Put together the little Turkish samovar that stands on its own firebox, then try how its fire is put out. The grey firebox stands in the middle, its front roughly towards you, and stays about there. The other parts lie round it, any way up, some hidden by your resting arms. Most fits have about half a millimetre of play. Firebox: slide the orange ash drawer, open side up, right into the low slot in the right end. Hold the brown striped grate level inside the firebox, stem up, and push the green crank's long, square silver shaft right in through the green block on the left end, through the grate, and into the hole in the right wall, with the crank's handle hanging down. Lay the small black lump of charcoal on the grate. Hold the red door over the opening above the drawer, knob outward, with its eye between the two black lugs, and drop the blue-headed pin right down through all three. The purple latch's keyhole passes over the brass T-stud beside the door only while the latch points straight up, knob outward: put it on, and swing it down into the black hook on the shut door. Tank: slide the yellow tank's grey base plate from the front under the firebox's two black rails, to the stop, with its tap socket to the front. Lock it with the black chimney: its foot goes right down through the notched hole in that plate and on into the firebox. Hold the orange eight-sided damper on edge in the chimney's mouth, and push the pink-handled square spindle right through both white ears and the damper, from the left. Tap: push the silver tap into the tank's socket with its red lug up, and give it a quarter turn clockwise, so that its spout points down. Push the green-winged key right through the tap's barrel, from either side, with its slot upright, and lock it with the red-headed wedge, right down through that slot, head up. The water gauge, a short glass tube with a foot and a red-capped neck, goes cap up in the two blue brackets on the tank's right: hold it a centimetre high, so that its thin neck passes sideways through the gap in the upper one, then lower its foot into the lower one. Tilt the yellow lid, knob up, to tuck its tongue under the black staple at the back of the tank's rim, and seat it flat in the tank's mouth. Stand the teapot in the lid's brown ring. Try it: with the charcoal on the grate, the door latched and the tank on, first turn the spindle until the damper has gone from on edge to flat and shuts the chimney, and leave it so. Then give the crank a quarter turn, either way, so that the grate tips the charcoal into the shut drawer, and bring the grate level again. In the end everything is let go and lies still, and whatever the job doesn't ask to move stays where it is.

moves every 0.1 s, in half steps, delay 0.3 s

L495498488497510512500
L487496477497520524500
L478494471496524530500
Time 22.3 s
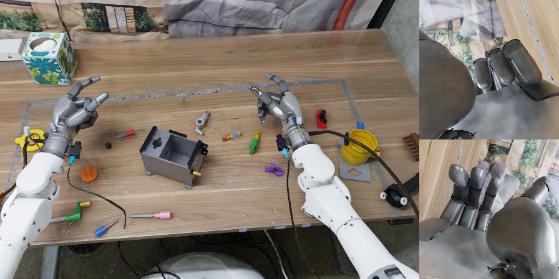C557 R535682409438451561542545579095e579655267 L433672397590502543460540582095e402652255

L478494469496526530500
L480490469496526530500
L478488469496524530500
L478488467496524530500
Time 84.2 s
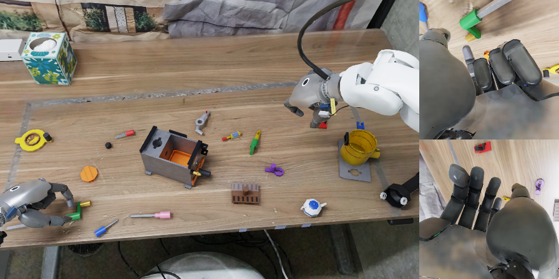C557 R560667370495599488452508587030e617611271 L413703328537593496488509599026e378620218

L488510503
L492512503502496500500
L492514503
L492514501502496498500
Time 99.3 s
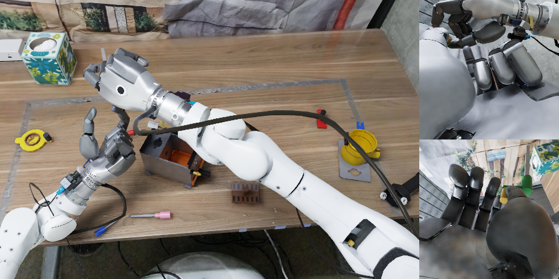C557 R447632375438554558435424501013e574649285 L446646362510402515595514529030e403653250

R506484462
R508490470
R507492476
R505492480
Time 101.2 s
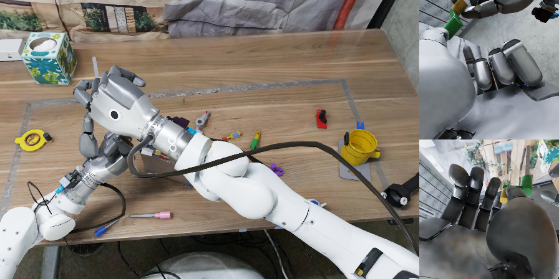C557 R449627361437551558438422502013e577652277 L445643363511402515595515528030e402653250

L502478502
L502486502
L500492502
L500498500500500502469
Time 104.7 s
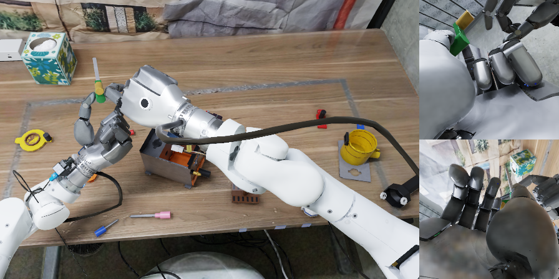C557 R467629360447572545431433526030e590645277 L446636364511402515595515527016e401652250

R550524509485506491500
R552538501479506491500
R556540504481508489500
R554542499481506491500
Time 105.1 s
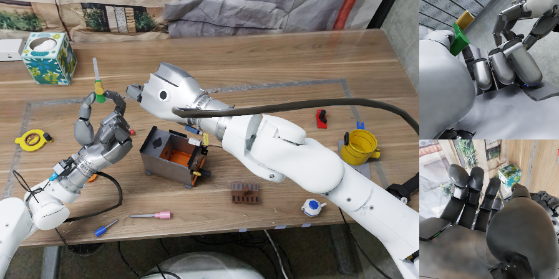C557 R475634360452580535429441538030e594641278 L446636364511402515595515527016e401652250

R556548496479506491500
R560552498479508491500
R558554496479508491500
R557556492479506491500
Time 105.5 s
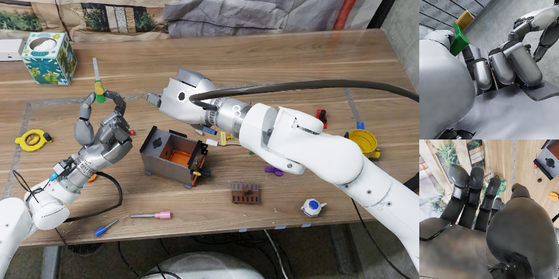C557 R486643359458588523427452549030e599638276 L446636364511402515595515527016e401652250

R557558490481506491500
R557560490481508491500
R553562485480506493500
R551562485480506493500
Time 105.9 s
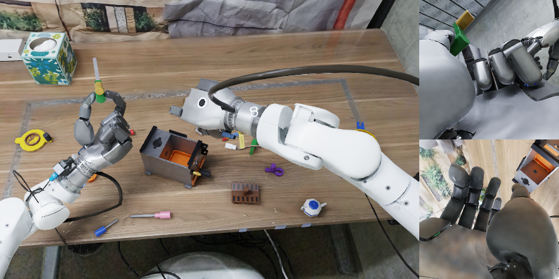C557 R495652358463592513427462557030e603635273 L446636364511402515595515527016e401652250

R551562483480506493500
R549564481482506493500
R549564481482506493500
R545566479482504495500
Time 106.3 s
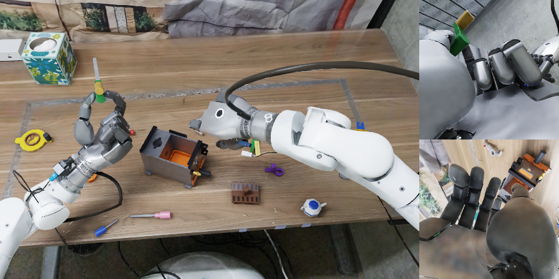C557 R505664354468595501428475565030e608632268 L446636364511402515595515527016e401652250

R543564481482504495500
R543566479482506495500
R541566479482506495500
R538566476484504497500
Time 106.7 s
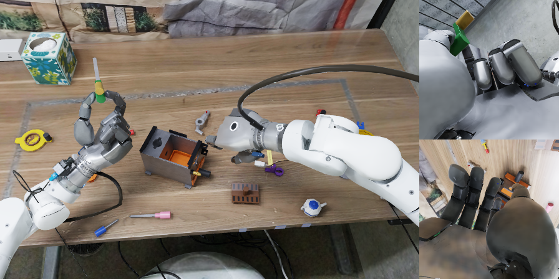C557 R514676350471595490430485570030e611630264 L446636364511402515595515527016e401652250

R533560480486502497500
R525548482488502497500
R517538489492502498500
R511534491
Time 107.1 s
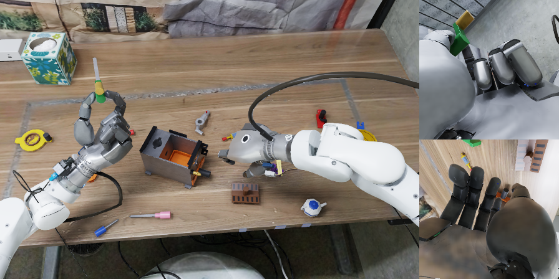C557 R521688347473594482432494573030e612629262 L446636364511402515595515527016e401652250

R506532492496500500500
R505528490
R502522494
R502520494496500500500
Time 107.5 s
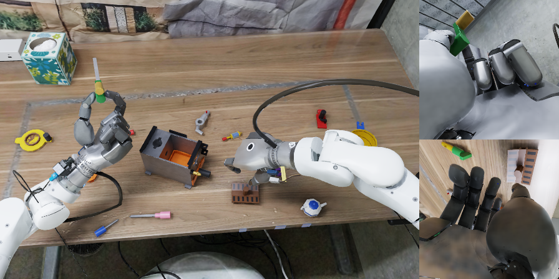C557 R524694346473594479432497574030e612629260 L446636364511402515595515527016e401652250

R502520494
R502518496
R500516496
R498512494
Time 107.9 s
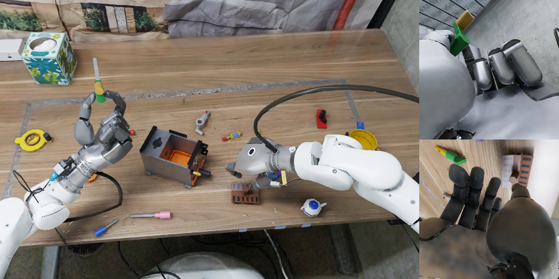C557 R525698345474594477433499574030e612630260 L446636364511402515595515527016e401652250

R498506494
R498502498
hold
hold
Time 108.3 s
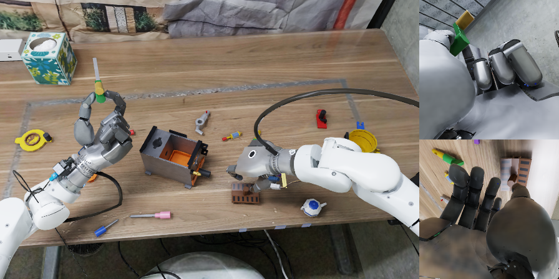C557 R525699345474594477433499574030e611630260 L446636364511402515595515527016e401652250

hold
R498518498
R500530500
R500534498
R500528498498500500500
R498522498
R500518500
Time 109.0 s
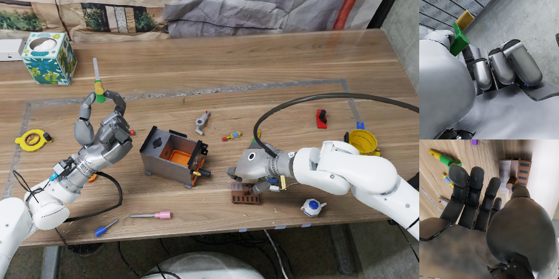C557 R525704345474594477433499574030e611632259 L446636364511402515595515527016e401652250

R500516502
R500516502
R500514500
R500512500
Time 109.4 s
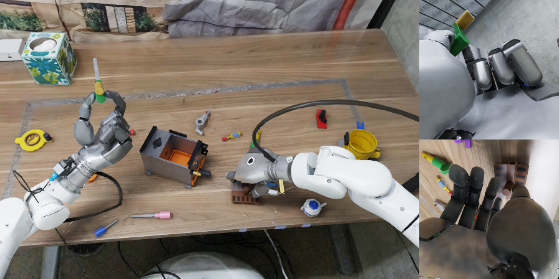C557 R525708345474594477432499574030e610633259 L446636364511402515595515527016e401652250

R500508500498500498468
R498504500498500498468
R498498502500500500493
R500500500500500500493
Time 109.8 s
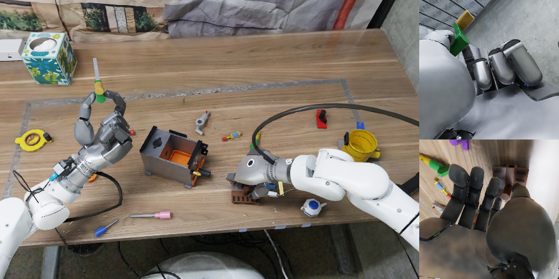C557 R525710345474594476433500574011e609634259 L446636364511402515595515527016e401652250

R502500500500500500493
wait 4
R502478500
R502456500
R491430515502504500493
R482418527504508500493
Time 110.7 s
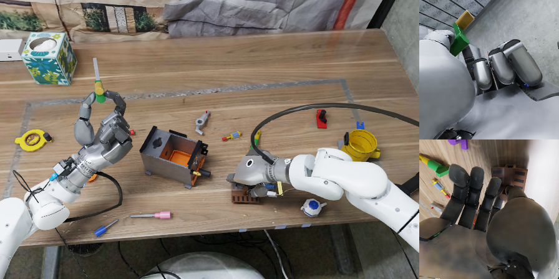C557 R525709344474593475433501574011e609634260 L446636364511402515595515527016e401652250

R465404542506510502493
R455396547506512504493
R442398555508514504493
R436402556508514504493
